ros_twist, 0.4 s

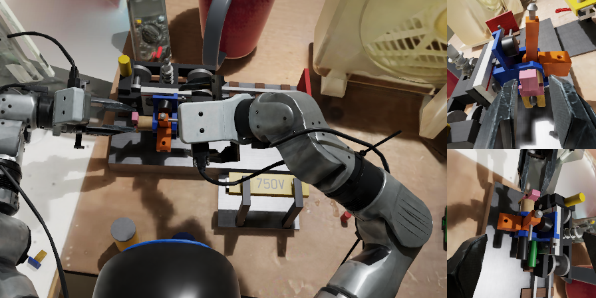R 323 -15 179, 36 68 -64, 84 7 54, 81. L 364 76 115, 5 -97 -24, -93 4 -37, 23. Camera -3 -2 716, 46 -10 -88, -5 -99 9

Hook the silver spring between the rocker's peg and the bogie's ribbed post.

right_twist: {linear: {x: 0.000, y: 0.000, z: 0.000}, angular: {x: 0.00, y: 0.00, z: 0.00}}
right_gripper: {position: 0.082}
left_twist: {linear: {x: -0.018, y: 0.106, z: 0.004}, angular: {x: 0.02, y: -0.30, z: 0.24}}
left_gripper: {position: 0.038}
